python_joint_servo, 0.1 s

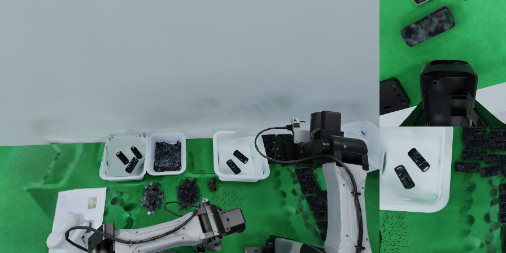R joints -13 76 99 -84 -6 -10, 274 -273 306, 49 1 -87, -1 -100 -1, 98. L joints -76 76 64 -78 -1 -60, 52 31 133, 1 2 -100, -27 -96 -2, 32. Camera -55 77 884, 62 -2 -78, -4 -100 -1
right.servo_j([-0.222, 1.329, 1.720, -1.459, -0.109, -0.180])
right.gripper.move(0.098)
left.servo_j([-1.334, 1.333, 1.113, -1.368, -0.017, -1.053])
left.gripper.move(0.032)

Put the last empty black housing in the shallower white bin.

left.servo_j([-1.305, 1.311, 1.099, -1.370, -0.023, -1.037])
left.gripper.move(0.000)
